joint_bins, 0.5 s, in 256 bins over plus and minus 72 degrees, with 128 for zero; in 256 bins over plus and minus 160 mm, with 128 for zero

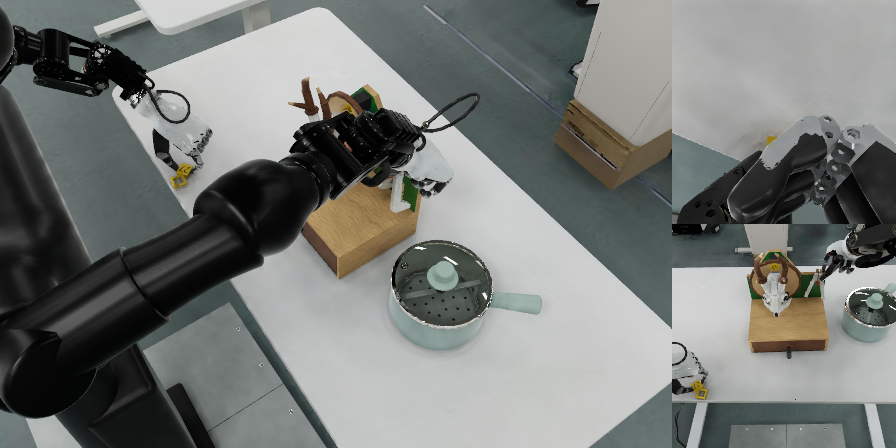R joints 104 -6 -38 43 -14 16 -21, 578 -92 187, 3 71 -70, 97 -19 -15, 14, tips -66 138 177, -68 169 195, -65 125 143, -84 131 130, -103 137 119. L joints -22 54 -39 -80 126 0 -32, 314 275 10, -31 -29 -91, 69 -73 0, 25, tips 38 113 195, 41 172 209, 45 124 154, 66 127 145, 87 134 139. Camera 105 -620 998, 32 50 -81, 84 -55 0

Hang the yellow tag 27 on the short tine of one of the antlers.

129 127 128 131 128 125 127 97 127 125 130 129 133 129 128 128 128 128 128 128 128 128 128 128 128 128 128 128 128 128 0 128 128 128 128 128 128 128 128 128 128 128 128 128 128 128
